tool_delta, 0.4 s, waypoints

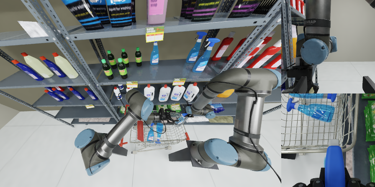R 491 958 440, -39 92 -1, -4 0 100, 29. L 296 724 325, 100 -1 -2, -2 -1 -100, 87. Camera 479, -5 75 65, 100 7 0

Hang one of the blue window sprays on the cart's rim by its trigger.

R507499515500500500472 L500500500500500500501
